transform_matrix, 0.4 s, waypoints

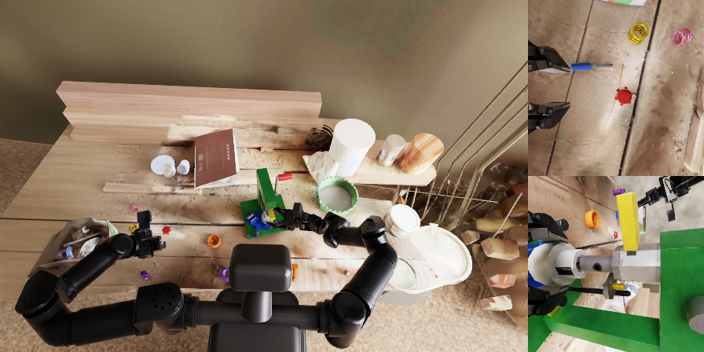R 458 -36 95, 22 94 -26, 97 -23 0, 56. L 291 443 105, 27 9 -96, 26 -97 -2, 41. Camera -110 -7 1276, 56 0 -83, 4 -100 2
right matrix: 0.060 0.973 0.224 0.458 0.250 -0.231 0.940 -0.036 0.966 -0.001 -0.257 0.095; gripper: 0.056
left matrix: 0.929 0.257 0.268 0.291 0.240 -0.966 0.094 0.443 0.283 -0.023 -0.959 0.105; gripper: 0.041

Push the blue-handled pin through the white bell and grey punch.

right matrix: 0.067 0.972 0.226 0.458 0.248 -0.236 0.940 -0.036 0.967 -0.007 -0.256 0.094; gripper: 0.042
left matrix: 0.905 0.347 0.245 0.278 0.334 -0.938 0.093 0.479 0.262 -0.002 -0.965 0.078
